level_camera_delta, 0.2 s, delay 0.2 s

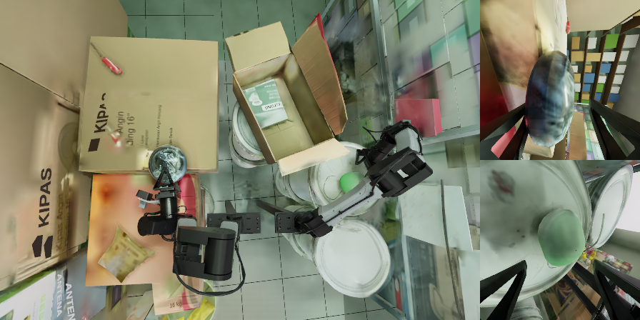R 623 885 64, -6 82 -57, -7 -57 -82, 98. L -189 772 40, -11 15 98, 0 -99 15, 82. Camera 1840, 9 99 12, 100 -9 0

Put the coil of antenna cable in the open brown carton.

R500500500 L502495500510501497479
